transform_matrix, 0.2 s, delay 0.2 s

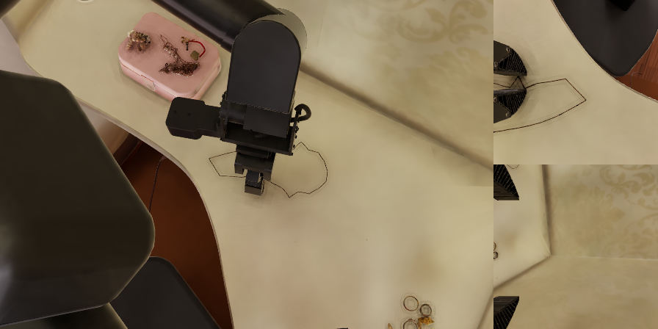R 267 -235 195, 95 13 -28, 14 -99 2, 105. L 336 87 13, 1 0 -100, 79 61 0, 16. Camera 102 -175 954, 23 29 -93, 78 -63 0
right matrix: 0.270 0.140 0.953 0.267 0.053 -0.990 0.130 -0.235 0.961 0.015 -0.275 0.195; gripper: 0.105
left matrix: -0.613 0.790 0.006 0.336 0.790 0.613 -0.001 0.087 -0.004 0.004 -1.000 0.013; gripper: 0.016

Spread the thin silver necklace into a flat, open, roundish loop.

left matrix: -0.613 0.790 -0.002 0.331 0.790 0.613 -0.001 0.080 0.000 -0.002 -1.000 0.018; gripper: 0.000
